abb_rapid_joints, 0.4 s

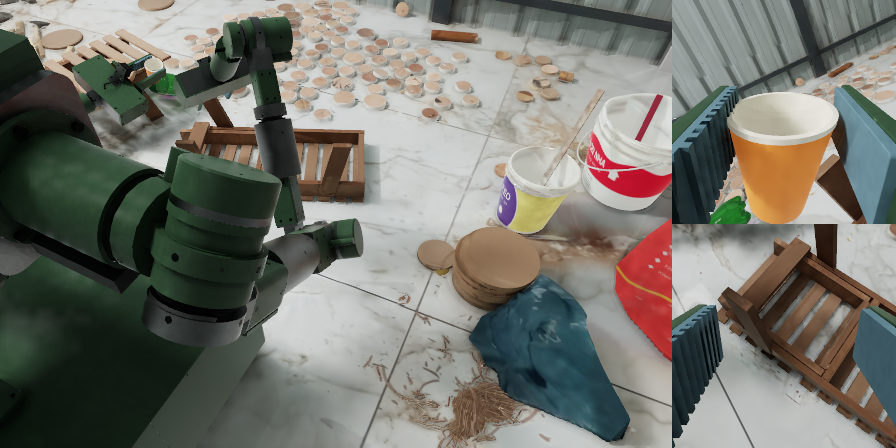R joints 140 -96 -117 -96 37 99 -13, 473 28 329, 36 57 -74, 87 -50 3, 58. L joints -84 -67 132 -114 74 33 -63, 552 256 296, 97 -23 2, -20 -90 -38, 41. Camera -185 -581 910, 59 30 -75, 44 -90 0
T_ROB_R: MoveAbsJ [139.9,-95.5,-116.8,-95.6,36.8,99.2,-12.6], vmax, fine, tool0;
T_ROB_R: g_MoveTo 58.2;
T_ROB_L: MoveAbsJ [-84.0,-66.8,131.6,-113.9,74.3,33.0,-63.0], vmax, fine, tool0;
T_ROB_L: g_MoveTo 41.2;

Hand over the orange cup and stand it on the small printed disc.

T_ROB_R: MoveAbsJ [138.6,-93.3,-115.3,-99.0,38.4,100.8,-12.7], vmax, fine, tool0;
T_ROB_L: MoveAbsJ [-77.7,-70.5,120.3,-119.0,71.8,42.5,-69.3], vmax, fine, tool0;
T_ROB_L: g_MoveTo 37.5;
